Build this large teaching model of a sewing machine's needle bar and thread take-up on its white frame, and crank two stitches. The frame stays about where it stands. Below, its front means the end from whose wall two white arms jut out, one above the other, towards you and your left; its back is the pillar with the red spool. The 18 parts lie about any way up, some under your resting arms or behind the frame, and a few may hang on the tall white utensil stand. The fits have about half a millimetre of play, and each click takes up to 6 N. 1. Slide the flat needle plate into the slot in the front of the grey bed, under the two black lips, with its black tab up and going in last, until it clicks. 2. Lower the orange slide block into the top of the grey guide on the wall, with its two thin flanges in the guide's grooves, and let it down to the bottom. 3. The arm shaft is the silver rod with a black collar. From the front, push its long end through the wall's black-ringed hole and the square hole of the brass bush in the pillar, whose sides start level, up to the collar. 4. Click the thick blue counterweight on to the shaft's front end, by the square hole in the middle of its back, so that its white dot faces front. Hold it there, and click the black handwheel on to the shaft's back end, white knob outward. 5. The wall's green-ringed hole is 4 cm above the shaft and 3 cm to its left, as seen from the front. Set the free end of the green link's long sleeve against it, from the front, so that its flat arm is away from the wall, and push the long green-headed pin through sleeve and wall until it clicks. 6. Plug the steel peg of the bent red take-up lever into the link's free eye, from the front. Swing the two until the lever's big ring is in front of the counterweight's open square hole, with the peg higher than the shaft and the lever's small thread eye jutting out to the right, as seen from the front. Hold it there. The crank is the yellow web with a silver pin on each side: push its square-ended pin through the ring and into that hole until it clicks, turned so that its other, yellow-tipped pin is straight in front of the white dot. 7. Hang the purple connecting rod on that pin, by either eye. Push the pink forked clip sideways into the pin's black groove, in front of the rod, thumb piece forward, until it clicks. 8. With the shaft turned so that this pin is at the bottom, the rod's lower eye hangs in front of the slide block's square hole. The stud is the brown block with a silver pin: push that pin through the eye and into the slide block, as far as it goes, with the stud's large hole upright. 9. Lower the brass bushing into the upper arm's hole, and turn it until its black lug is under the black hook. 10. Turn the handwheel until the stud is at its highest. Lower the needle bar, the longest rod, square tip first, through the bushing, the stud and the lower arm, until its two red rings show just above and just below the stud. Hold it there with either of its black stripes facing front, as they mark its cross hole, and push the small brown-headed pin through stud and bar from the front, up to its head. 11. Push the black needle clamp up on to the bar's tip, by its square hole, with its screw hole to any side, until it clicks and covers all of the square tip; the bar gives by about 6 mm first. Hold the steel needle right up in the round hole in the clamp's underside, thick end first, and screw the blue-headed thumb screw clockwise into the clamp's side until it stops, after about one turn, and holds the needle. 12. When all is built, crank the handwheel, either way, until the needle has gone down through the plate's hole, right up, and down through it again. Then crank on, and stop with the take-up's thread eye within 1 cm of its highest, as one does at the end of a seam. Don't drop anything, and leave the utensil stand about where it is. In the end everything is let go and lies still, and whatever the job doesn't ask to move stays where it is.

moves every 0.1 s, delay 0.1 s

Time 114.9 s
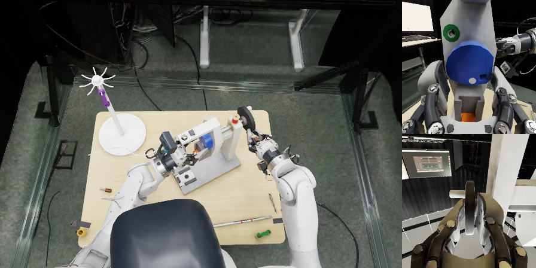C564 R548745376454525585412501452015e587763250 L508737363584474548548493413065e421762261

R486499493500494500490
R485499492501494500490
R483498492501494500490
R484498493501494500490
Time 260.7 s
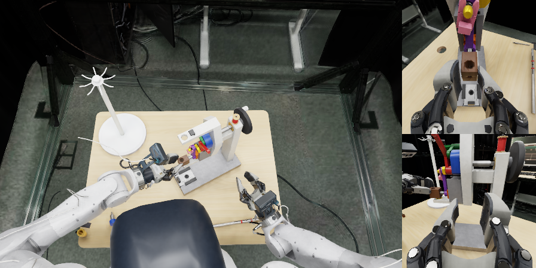C564 R538747335445471579582500557033e620711250 L488758352584526548550501413024e376733270

L503499502
L501499501
hold
hold
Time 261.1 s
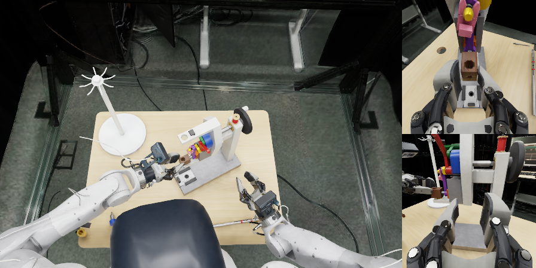C564 R538747335445471579582500557033e620711250 L489758352584526548550501413024e377733271

hold
L503500502
L505500503
L505500503
L505500503
L505500503
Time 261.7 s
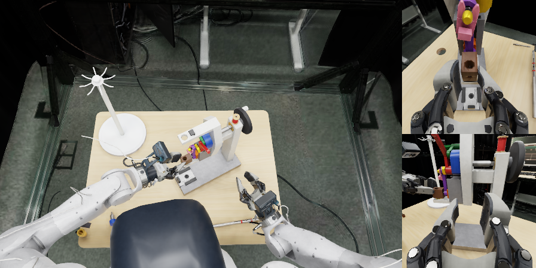C564 R538747335445471579582500557033e620711250 L491758353584525548550501413024e377734272

L503500502
hold
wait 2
L501500501500500500514
L501500501500500500512
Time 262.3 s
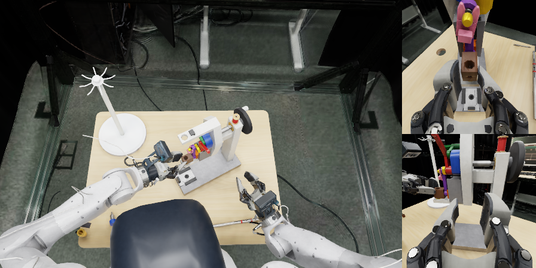C564 R538747335445471579582500557033e620711250 L491758354584526548550501413025e378734273

L501500500500500500510
hold
hold
hold
